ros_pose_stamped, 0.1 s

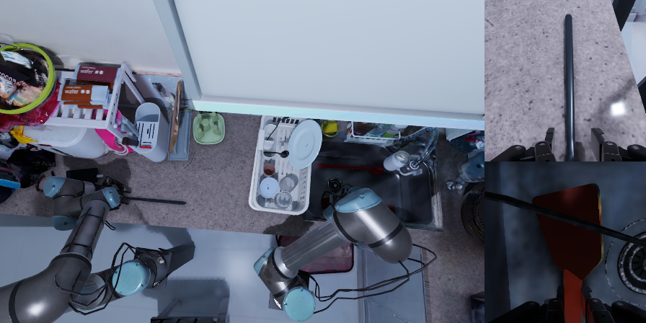R 434 -576 18, 1 -15 -99, 100 6 0, 21. L 286 469 245, 3 -50 -87, -100 -6 0, 45. Camera 231 -67 1472, 23 3 -97, 14 -99 0
right_pose: {position: {x: 0.4336, y: -0.5757, z: 0.0179}, orientation: {x: 0.684, y: 0.725, z: -0.054, w: 0.056}}
right_gripper: {position: 0.0213}
left_pose: {position: {x: 0.2855, y: 0.4687, z: 0.2451}, orientation: {x: 0.703, y: -0.663, z: 0.186, w: 0.178}}
left_gripper: {position: 0.0445}

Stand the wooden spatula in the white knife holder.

right_pose: {position: {x: 0.4263, y: -0.5639, z: 0.0871}, orientation: {x: 0.684, y: 0.725, z: -0.054, w: 0.056}}
right_gripper: {position: 0.0004}
left_pose: {position: {x: 0.2855, y: 0.4686, z: 0.2451}, orientation: {x: 0.703, y: -0.663, z: 0.186, w: 0.177}}
left_gripper: {position: 0.0437}
